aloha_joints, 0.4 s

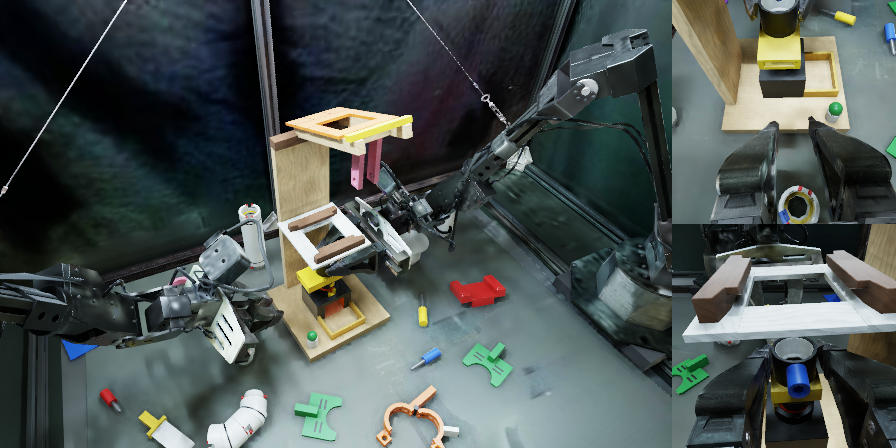R joints -46 30 31 -56 -71 24, 219 -5 116, -12 99 -3, 99 12 0, 34. L joints 40 6 51 49 -33 -28, 195 93 80, 15 -84 -52, -98 -18 0, 23. Camera -225 189 633, 67 -32 -67, -42 -91 1
[0.692, 0.106, 0.893, 0.856, -0.574, -0.486, 0.33, -0.799, 0.522, 0.537, -0.975, -1.241, 0.413, 0.49]

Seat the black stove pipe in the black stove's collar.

[0.692, 0.106, 0.893, 0.856, -0.574, -0.486, 0.34, -0.798, 0.530, 0.537, -0.973, -1.244, 0.406, 0.00]
